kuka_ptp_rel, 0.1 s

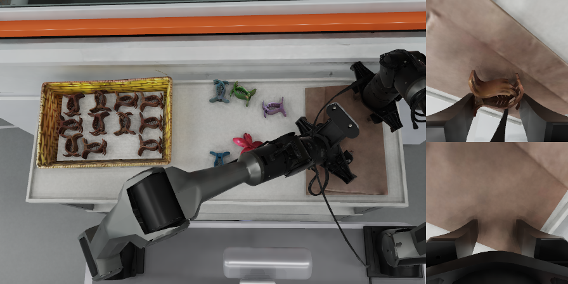R joints 5 103 -57 2 48 67, 311 -270 -59, 4 2 -100, 90 44 5, 51. L joints -66 121 -84 -3 21 -10, 213 -195 -36, 24 -55 -80, 83 54 -12, 50. Camera 3 0 846, 25 8 -96, -2 -100 -9

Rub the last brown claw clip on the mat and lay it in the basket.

R: GRIP(49.8)
L: PTP_REL {A1 0.32, A2 0.09, A3 -0.23, A4 0.61, A5 0.20, A6 -0.75}
L: GRIP(7.6)
